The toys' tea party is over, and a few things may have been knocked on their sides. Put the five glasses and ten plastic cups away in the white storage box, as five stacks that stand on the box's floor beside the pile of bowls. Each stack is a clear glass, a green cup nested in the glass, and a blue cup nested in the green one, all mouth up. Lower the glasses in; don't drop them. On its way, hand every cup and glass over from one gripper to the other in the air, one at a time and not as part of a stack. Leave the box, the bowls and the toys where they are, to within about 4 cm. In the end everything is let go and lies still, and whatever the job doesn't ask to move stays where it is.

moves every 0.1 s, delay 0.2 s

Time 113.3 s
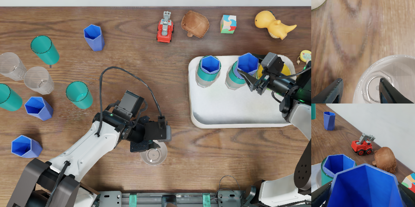C571 R572681343427520566563480575060 L507709286561579492500490401027

R508499515487500512490 L500499501500500500492
R507496511491500509490 L500499501500500500491
R504492508496500505490 L500499501500500500491
R501491505499499503490 L499486502
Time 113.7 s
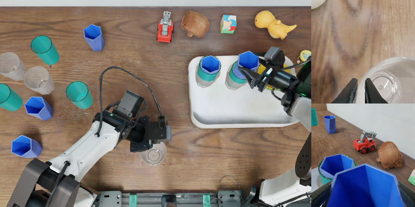C571 R574683347426521564564496576060 L507709286560579492500490400010

R501491505 L499474503
R501492505 L501459506503499498491
R501492505 L507444513507500495491
R501494504 L508441513507500494491
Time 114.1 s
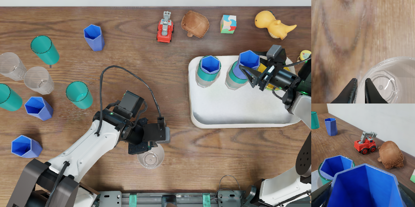C571 R574683347425520563564500577060 L505708284556582488501484401010

R501497502 L508455511506500494491
R501499502 L506462508505500495491
L504464505504500496491
L505462506505500495491
